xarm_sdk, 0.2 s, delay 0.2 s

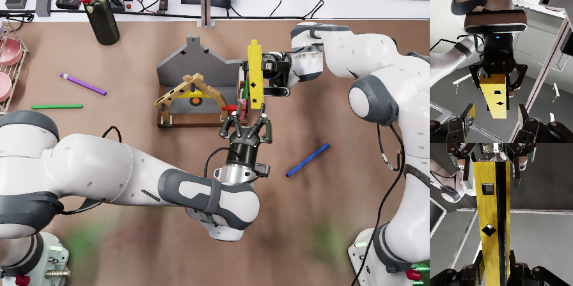R 413 -127 404, -58 41 70, -28 -91 31, 33. L 322 -114 350, 95 -21 21, 27 92 -29, 59. Camera -188 0 1147, 45 -2 -89, -1 -100 1
right.set_servo_cartesian([413.2, -127.1, 404.2, 23.6, 39.7, 178.8])
right.set_gripper_position(322)
left.set_servo_cartesian([322.0, -113.9, 349.8, -53.7, 68.7, -68.1])
left.set_gripper_position(577)

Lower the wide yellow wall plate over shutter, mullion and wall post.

right.set_servo_cartesian([413.3, -127.1, 401.8, 23.4, 40.0, 178.8])
right.set_gripper_position(2)
left.set_servo_cartesian([320.2, -116.2, 350.8, -53.9, 68.5, -68.4])
left.set_gripper_position(579)
